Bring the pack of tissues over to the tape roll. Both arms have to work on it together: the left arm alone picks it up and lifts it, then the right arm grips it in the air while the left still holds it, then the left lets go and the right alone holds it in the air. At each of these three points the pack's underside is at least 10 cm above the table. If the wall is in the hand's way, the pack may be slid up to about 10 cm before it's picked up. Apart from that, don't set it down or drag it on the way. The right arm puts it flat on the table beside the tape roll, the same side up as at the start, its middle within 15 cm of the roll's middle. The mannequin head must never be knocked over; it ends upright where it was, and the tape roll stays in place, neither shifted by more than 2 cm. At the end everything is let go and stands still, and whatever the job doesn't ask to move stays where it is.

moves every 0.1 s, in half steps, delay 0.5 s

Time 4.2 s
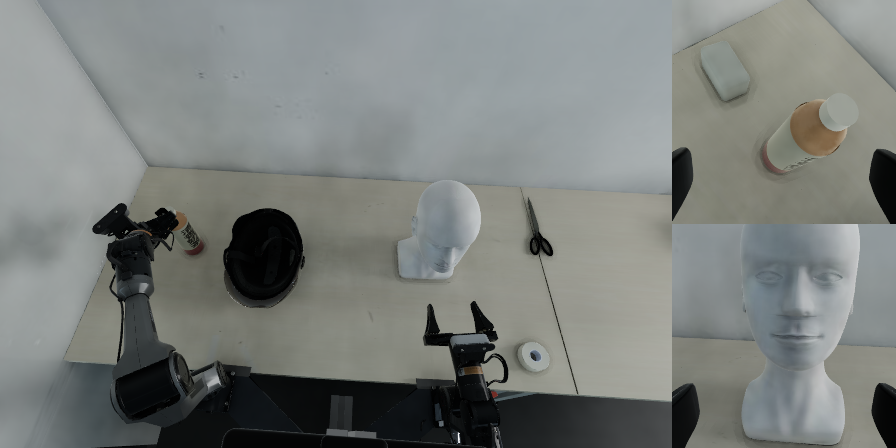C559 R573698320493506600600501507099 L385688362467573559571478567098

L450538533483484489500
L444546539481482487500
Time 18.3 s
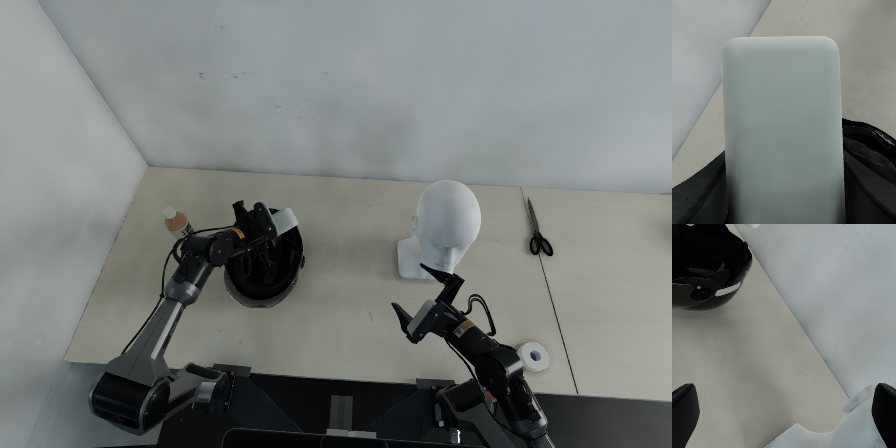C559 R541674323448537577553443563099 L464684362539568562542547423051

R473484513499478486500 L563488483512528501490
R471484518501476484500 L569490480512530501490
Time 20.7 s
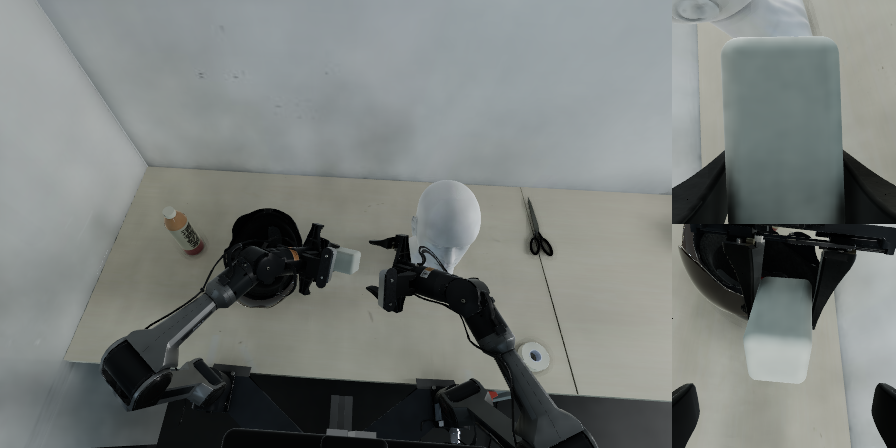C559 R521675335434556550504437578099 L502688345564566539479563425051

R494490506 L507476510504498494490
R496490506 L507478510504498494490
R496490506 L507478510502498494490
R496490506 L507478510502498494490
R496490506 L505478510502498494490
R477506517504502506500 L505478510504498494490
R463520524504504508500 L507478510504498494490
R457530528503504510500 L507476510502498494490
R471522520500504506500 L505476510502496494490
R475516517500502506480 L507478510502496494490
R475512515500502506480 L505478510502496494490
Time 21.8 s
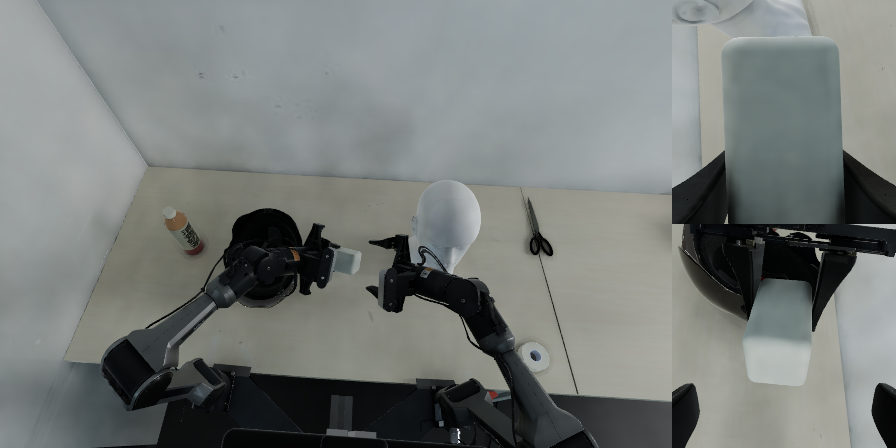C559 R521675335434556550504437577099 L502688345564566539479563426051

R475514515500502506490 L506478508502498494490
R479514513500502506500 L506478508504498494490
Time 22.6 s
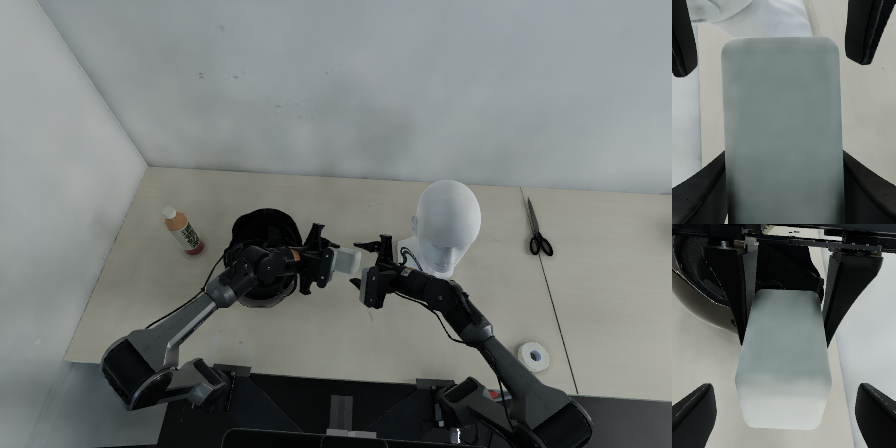C559 R513682340432552552510436576080 L502688345564566539479563425051

R494502504500502502460 L507478510504498494490
R494500504500500502460 L507478510504498494490
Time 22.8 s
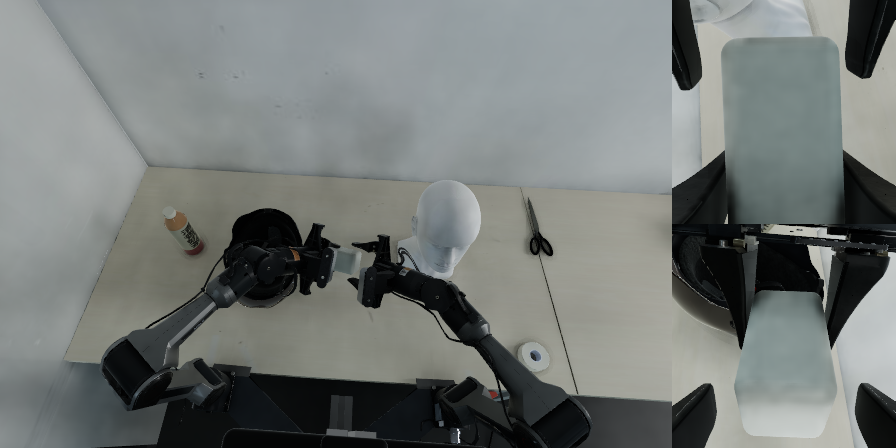C559 R512683340432551553510436576080 L502688345564566539479563425051

R494498502500500502460 L507478510504498494490
R496498502500500502460 L507476510504498494490
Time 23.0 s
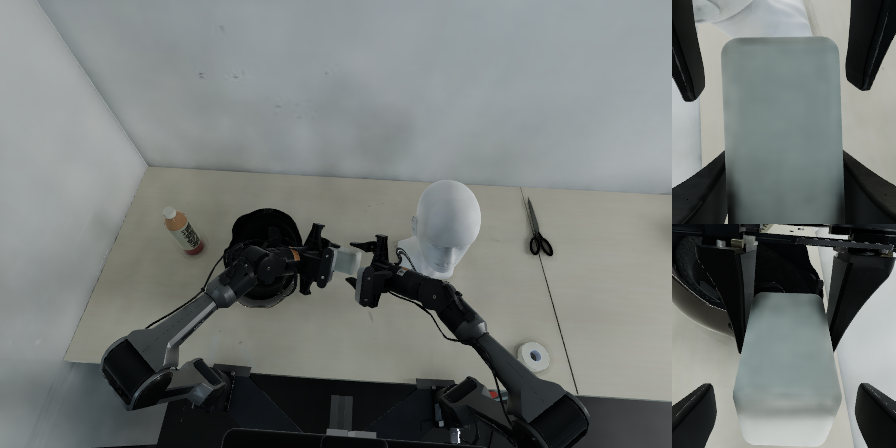C559 R511684341432550553511436576080 L502688345564566539479563425051

R496498502498500502460 L507476510502498494490
R496498502 L506476508502498494490
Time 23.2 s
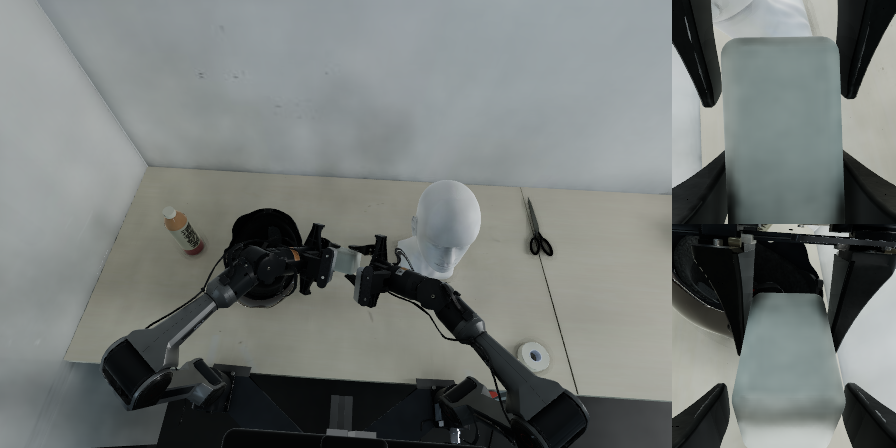C559 R510685341432550553512436576057 L502688345564566539479563425051

R496498502 L507476510502498494490
R494498502 L507478510502498494490
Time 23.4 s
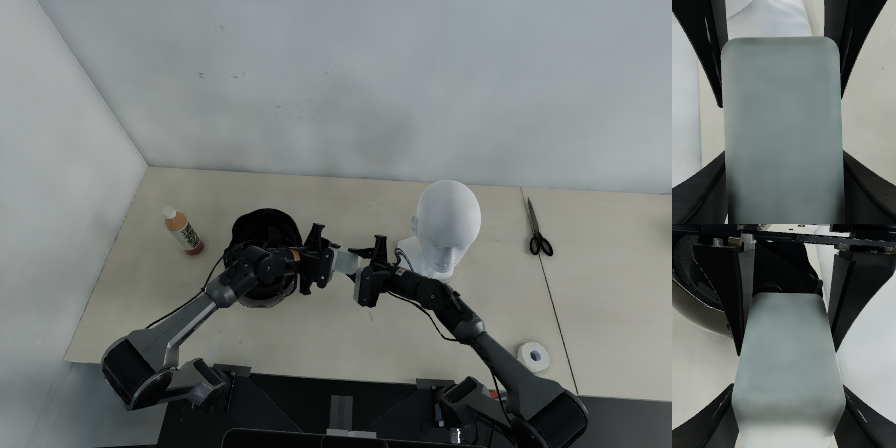C559 R510685342432550554512436575050 L502688345564566539479563426051

R494498500 L507478510502498494490
R494498500 L506476508502498494490
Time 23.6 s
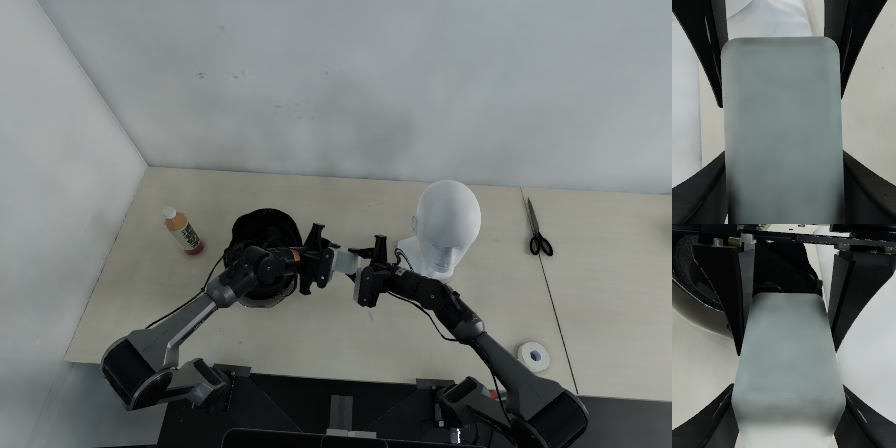C559 R510685342432550554512435575050 L502688345564566539479563426051

R494498502 L506478508502498494490
R496498502 L507478510502498494490
R496498502 L507478510502498494490
R494498502 L506478508502498494490
R494498500 L507476510504498494490
R494498500 L507476510502498494490
R496498502 L506476508502498494490
R496498502 L506478508502498494490
R494498502 L507478510502498494538
R494498500 L507476510502498494538
R494498502 L506478508502498494531
R496496502 L504480508502498494511
R496496502 L504482508502498494500
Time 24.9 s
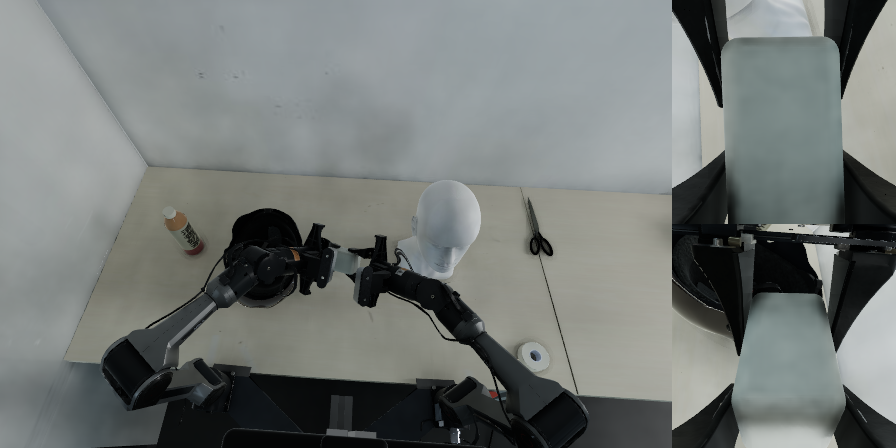C559 R510685342432550554512436575050 L502688345564566539479563426051

R494496500 L504482508502498494500
R494496500 L504482508502498494500
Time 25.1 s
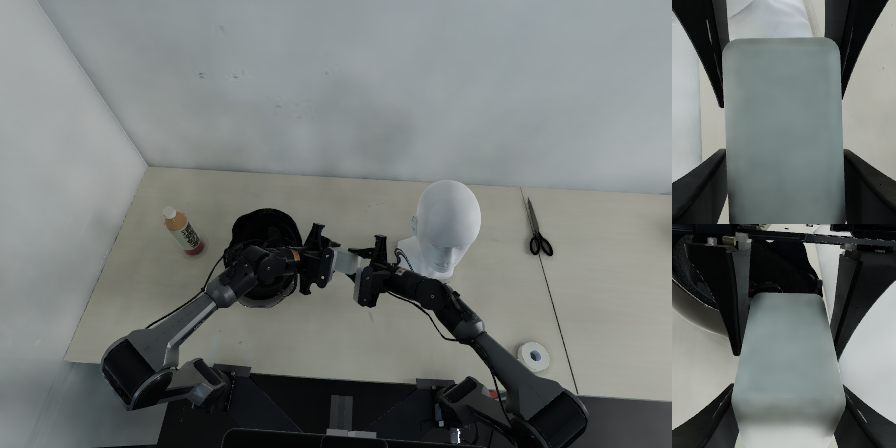C559 R510685342432550554512436576050 L502688345564566539479564426067

R519486487498502502490 L490474509502496492500
R545474474 L474464509503496490500
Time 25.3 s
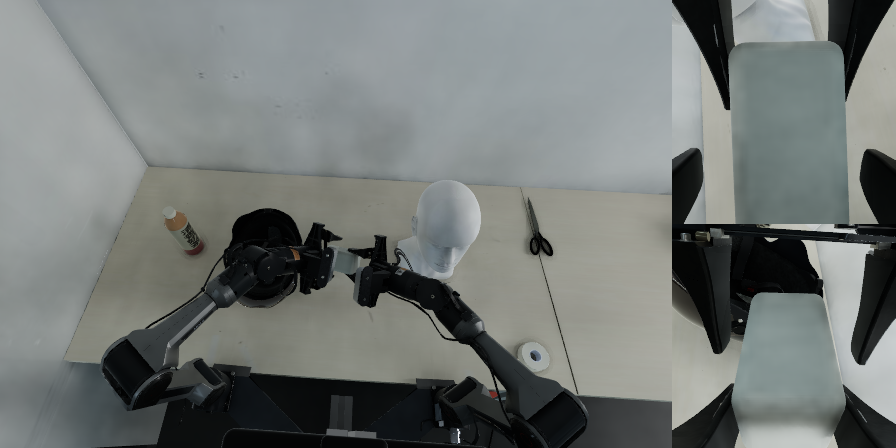C559 R510685342432550553512436576050 L502687345564566539479564426088

R545472474498504504490 L474464509503496490500
R555468471502510508490 L470468508502496492500
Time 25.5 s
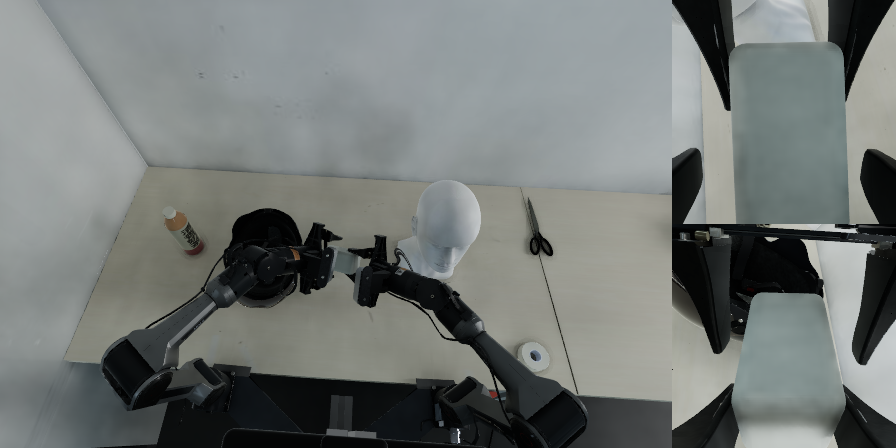C559 R510685342432550553512436576050 L502687345564566539479564426088

R565470470505518512490 L466474508502494494500
R570470470505522512490 L464476508500494494500
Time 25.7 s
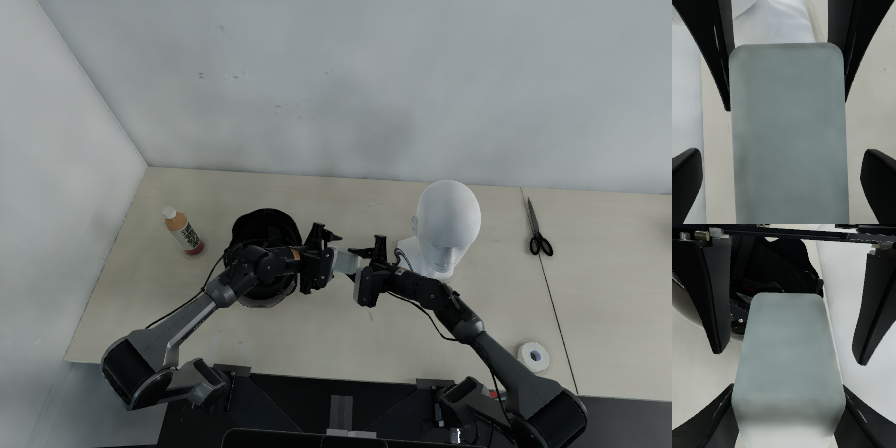C559 R510685341432550553512436576050 L502687345564566539479564426088

R573472472507528516490 L461476512500492494500
R577474472509532518490 L457478514500490494500
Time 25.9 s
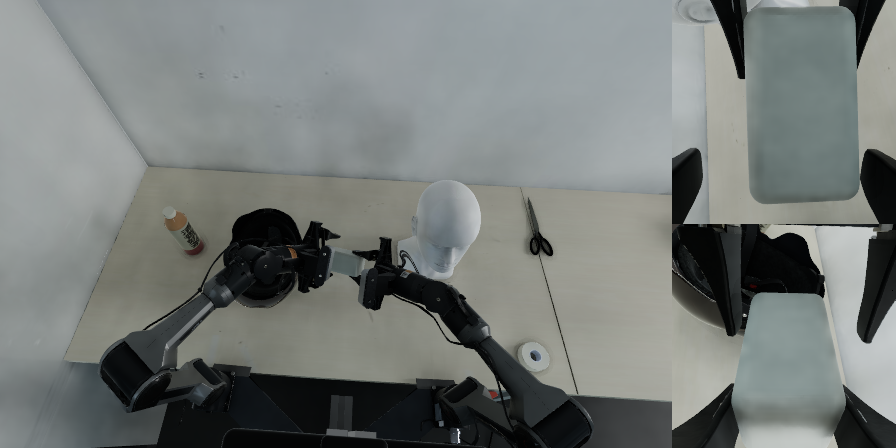C559 R514684339432550553513437576050 L501686346565564540481565427088

R561480481509526516490 L465480512502492496500
R565478484513530517490 L461484512502492496500
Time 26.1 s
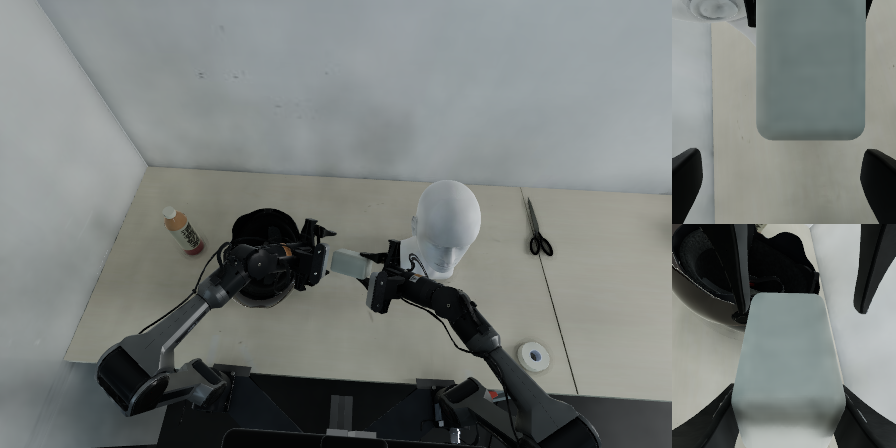C559 R518682337433549556517437576050 L498684347565563541483566427088

R573478484515536521490 L455484516500490496500
R581478482515542525490 L451486519500488496500
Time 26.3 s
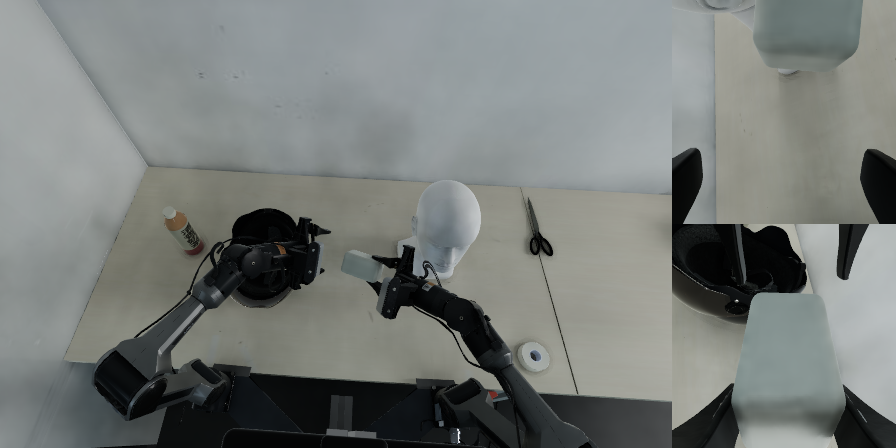C559 R523681335434546560522436574050 L496684347565563542484566427088

R583478483517544527490 L453488521500486496500
R583482483517544525490 L457490518500486498500
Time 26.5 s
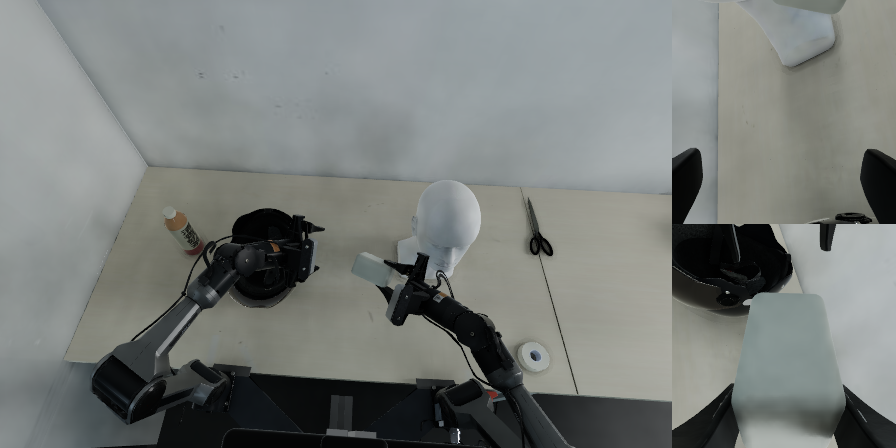C559 R530679332438542567532436570050 L492683349564563544486566426088

R581484486519542525490 L459490518500488498500
R579488488519542525490 L461490516500488498500
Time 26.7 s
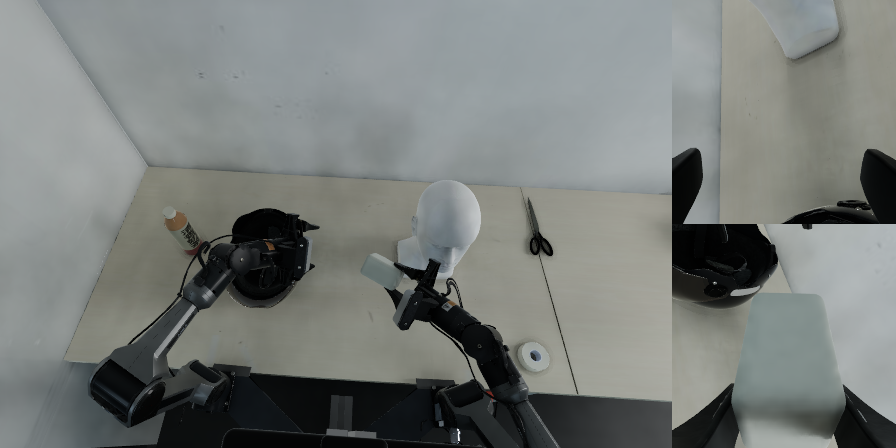C559 R535679330442538572539435565050 L488683350563563546488566426088

R579490488519542523490 L461492516500488498500
R579490488519544525490 L467492514500490498500
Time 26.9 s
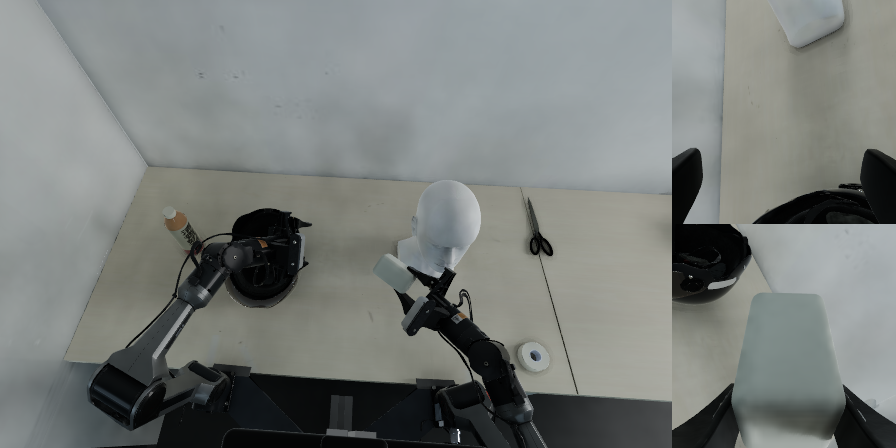C559 R542678328449531580551436558050 L484683352561563548490566426088

R577492488519544527490 L469492514500490498500
R578494490517544527490 L473490511500492498500
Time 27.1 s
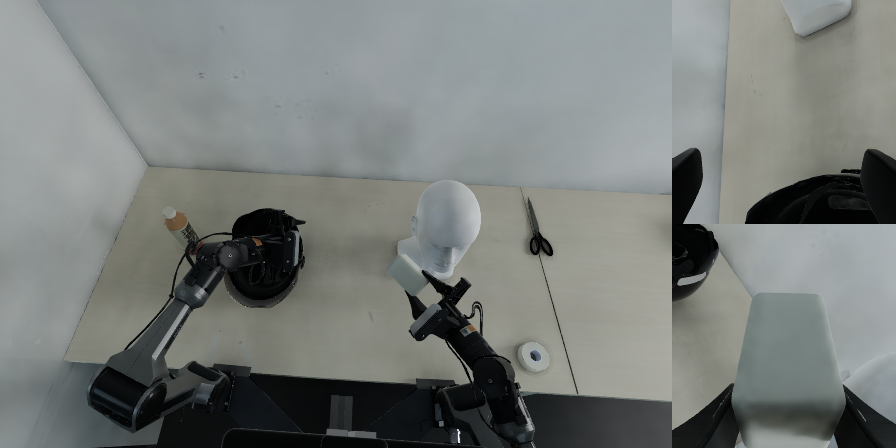C559 R549678326457524587562437548050 L481683354559563550493566425088

R578496492517544527490 L474488509500492498500
R580498496515544525490 L478488509500492496500
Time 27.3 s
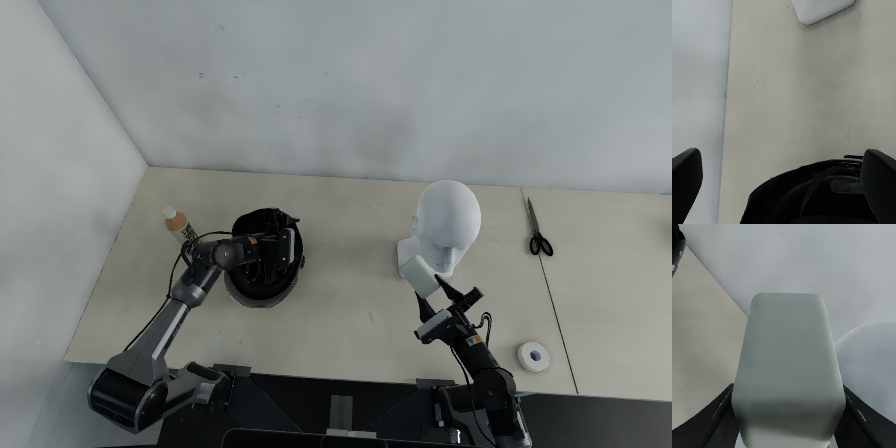C559 R555678325466518592570439537050 L477684355557564552495566425088

R584502497515544525490 L480488509500494496500
R588506499513544523490 L482488507502494498500
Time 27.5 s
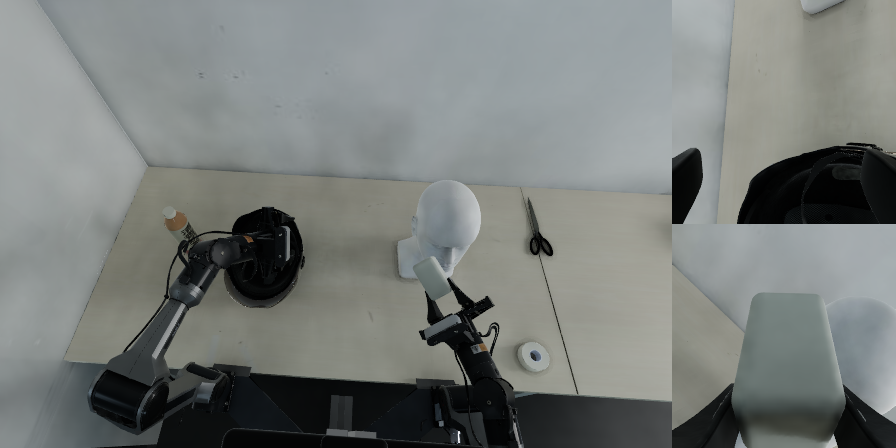C559 R560679324474514596575441529050 L475684356555564553496565424088

R590508501511546523490 L486488507
R592510503507546524490 L486488507500494496500
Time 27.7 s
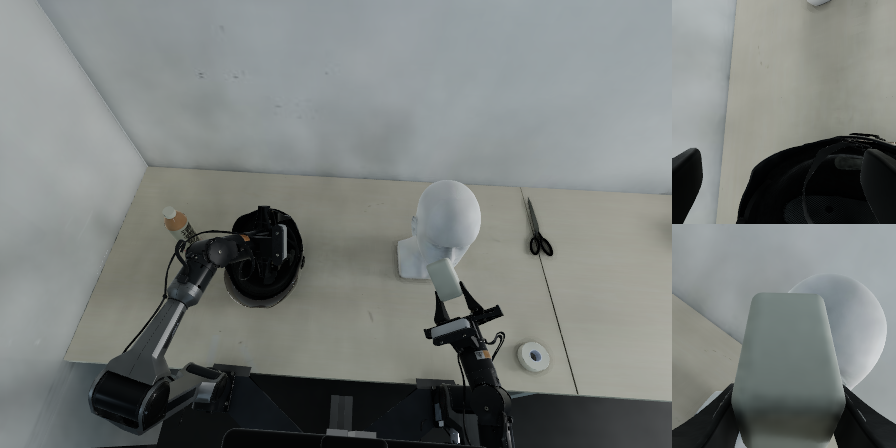C559 R568680323488507599584447514050 L472685358554565554498565424088

R593516507505546526490 L484488507500494496500
R560510505503530518490 L490488505
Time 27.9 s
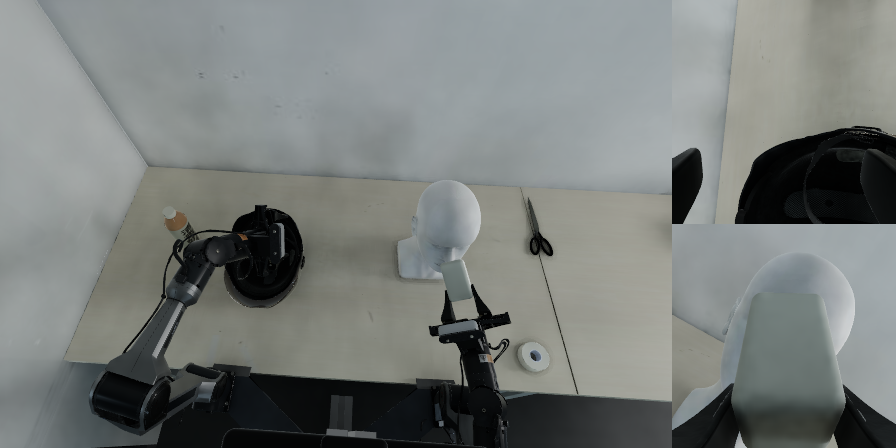C559 R574681323499504600589454503050 L471685358553565555499565424088

R560510505503530518490 L490488505
R566516506501534520490 L488488507502496496500
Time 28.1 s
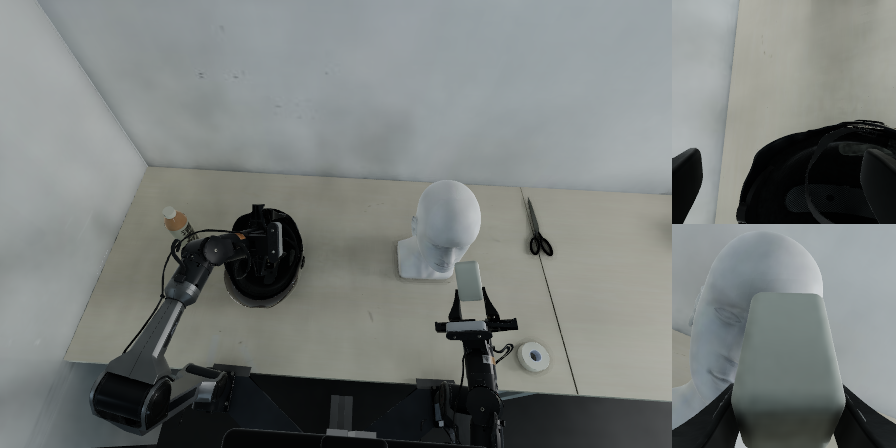C559 R581683323511502599591459491050 L469685359552565556500565424088

R578524506501542524490 L486488507502494496500
R582526506501544524490 L486488509500494496500
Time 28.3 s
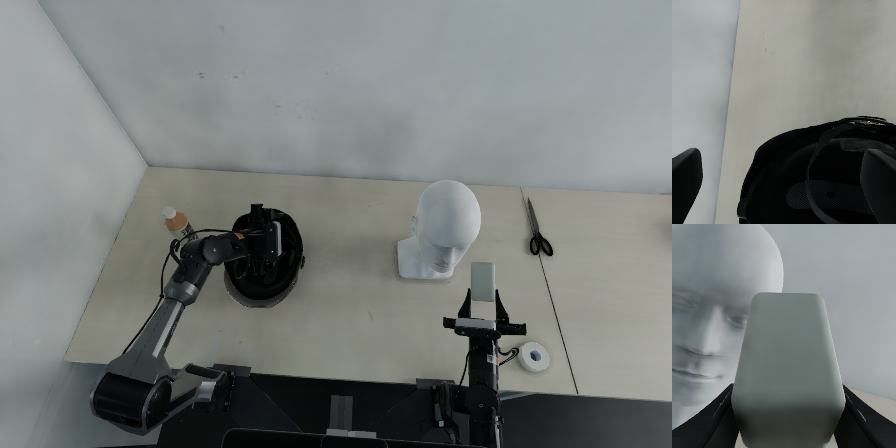C559 R587684324521501598591463481050 L469685359551565556501565424088

R578526506501544522490 L490488507500496496500
R574526506501542522490 L494486504
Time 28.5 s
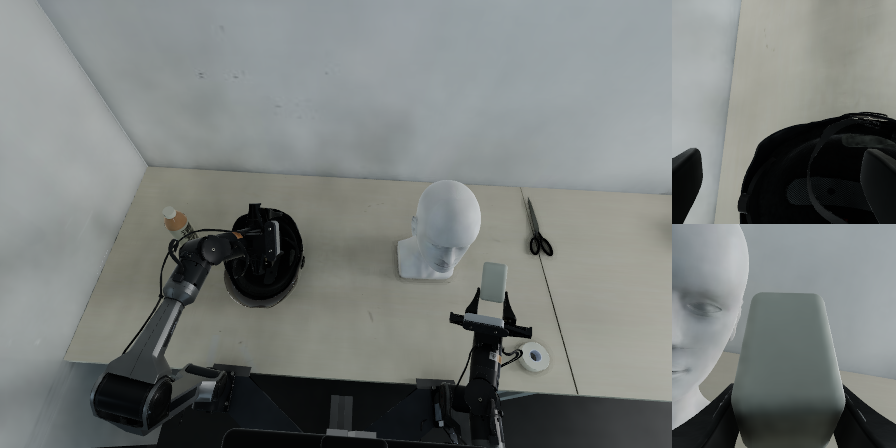C559 R594686324532503595591470470050 L468685360550565557502565424088

R572526506501544520490 L498486504
R570524506501544518490 L500486504
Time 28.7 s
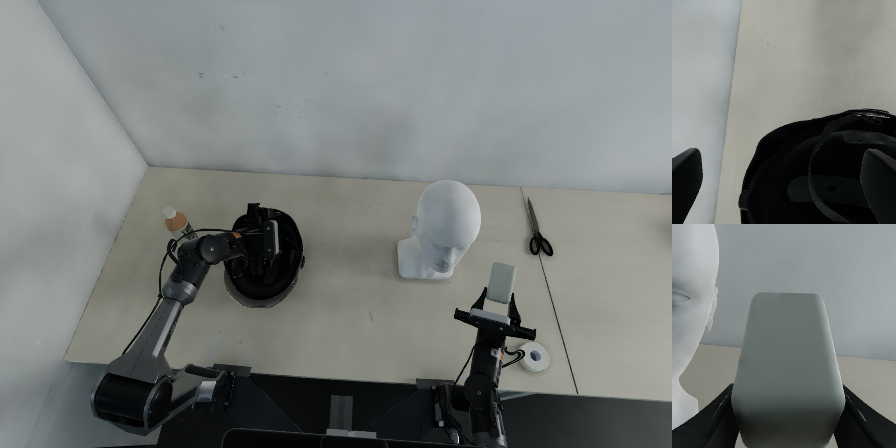C559 R600689325541506591589476461050 L467685360550565557502565424088

R567524508503546518490 L498486504
R565528509505546518490 L498486504
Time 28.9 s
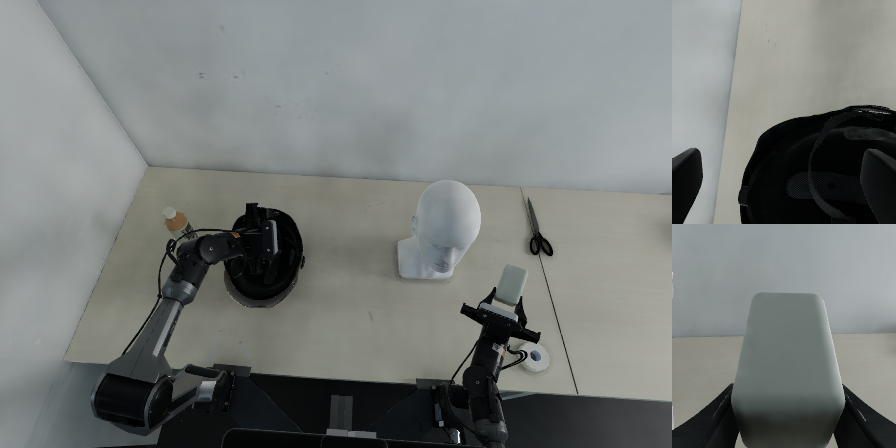C559 R605692325549510586586481453050 L466685360550565557503565424088

R561536509505548518490 L500486504
R557540511505546516490 L500486504
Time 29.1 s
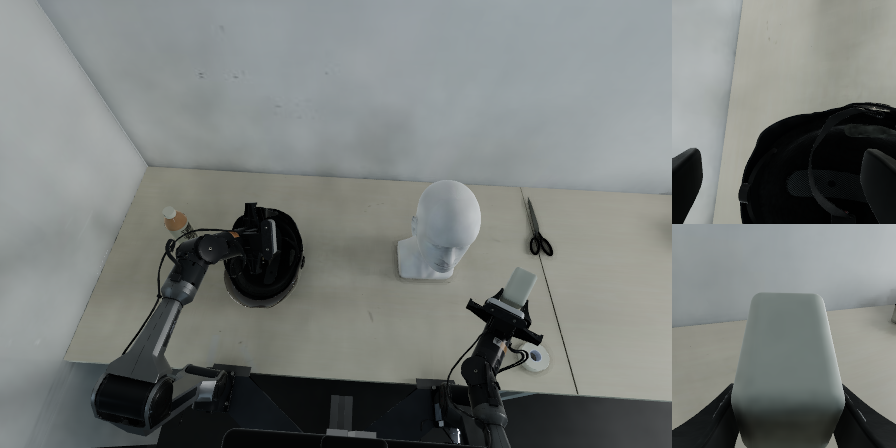C559 R611696325558516580581485443050 L465685360549565557503565424088

R555546511505548516490 L500486504
R553552511505548514490 L500486504
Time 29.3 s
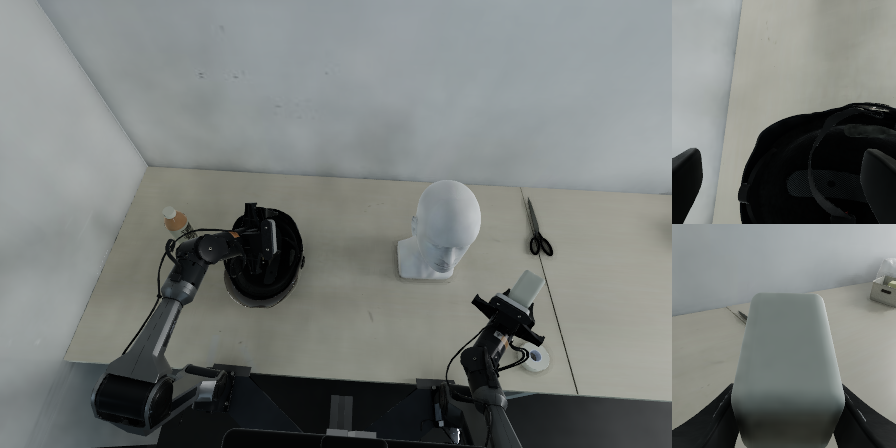C559 R616700325566521572575488434050 L465686360549566557503564424088

R551558509505548512490 L500486504
R546564508505548510490 L500486504
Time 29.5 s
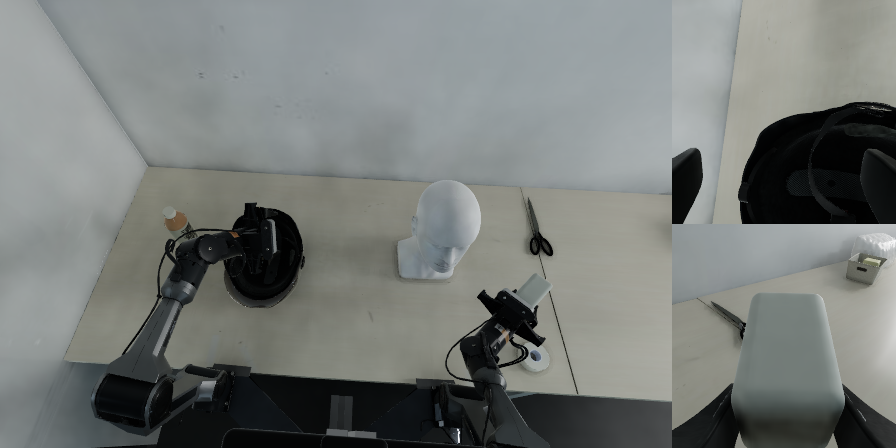C559 R622705326575527560564492423050 L465686360549566557503564424088

R534544504506534506490 L500486504
R530546504506530506490 L500488504
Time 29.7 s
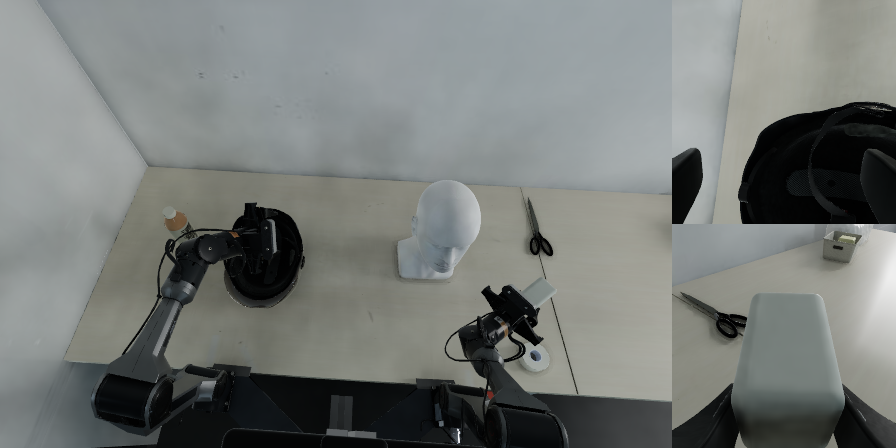C559 R626710326581532549554494416050 L465686360549566557503564424088

R530556504504530504490 L500494502
R530562506504532504490
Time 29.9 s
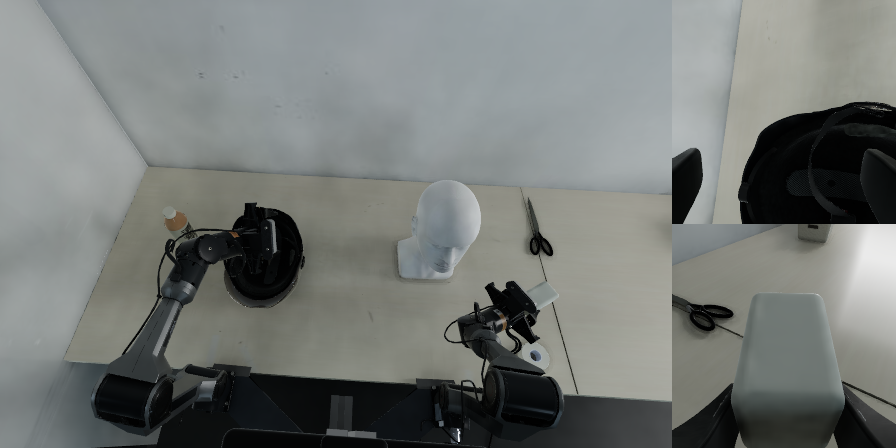C559 R630715327585536538542496410050 L465686360549566557503564424088

R522540505504522502490
R516532503506516500490
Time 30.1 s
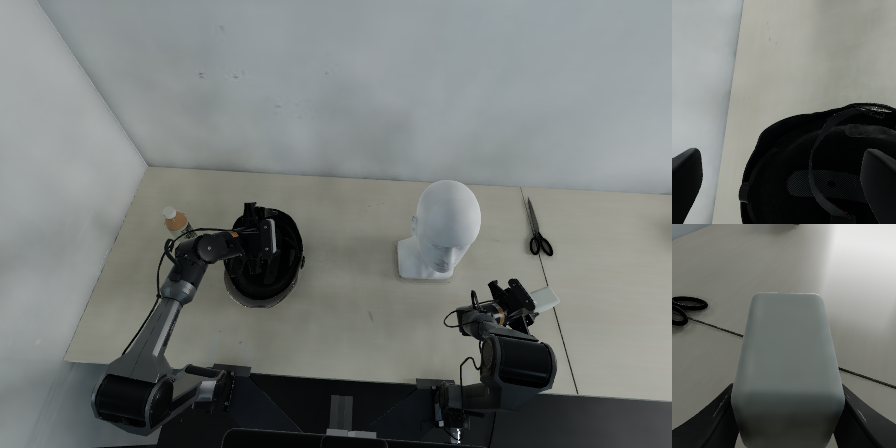C559 R633720328587539530534496406050 L465685361549565557504564423088

R512530503504510498490
R510532503504508498490
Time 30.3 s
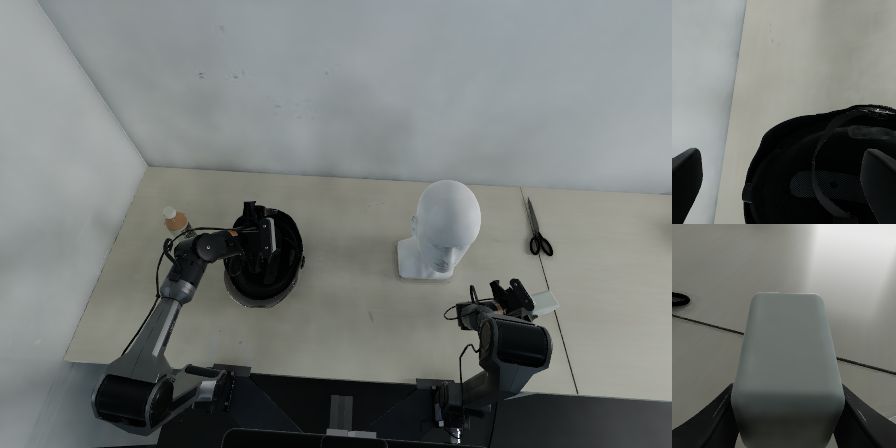C559 R635725327588541523526497403050 L465684361550565558504565424088

R510528503504506498490
R510520507504504496490
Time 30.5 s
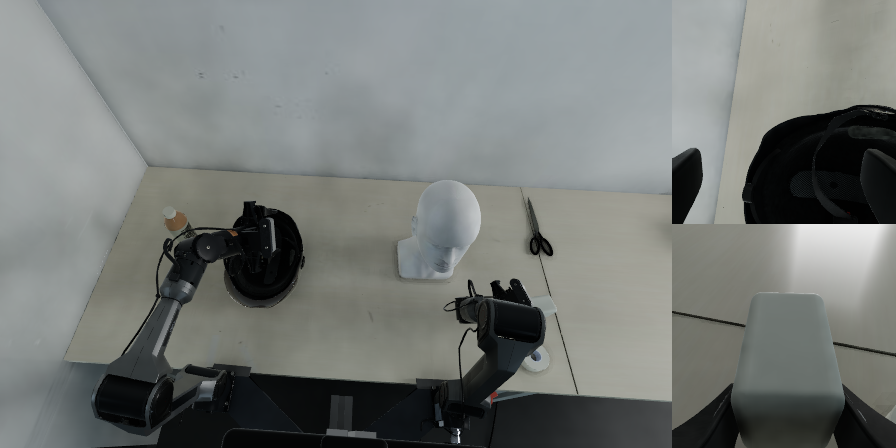C559 R637732328589544514516497401050 L465684361550565558504565424088

R509514510504502496490
R509510512
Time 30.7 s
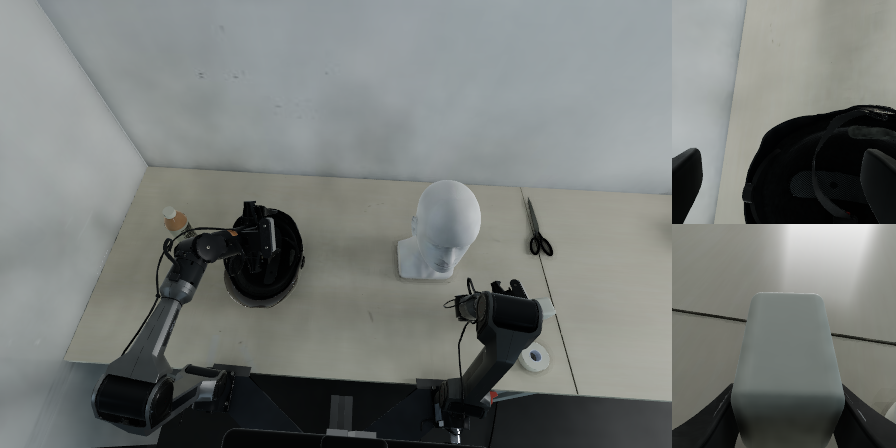C559 R638735328589544511513498401050 L465684361550565558505565424088

R509510510
R509508510502502496490
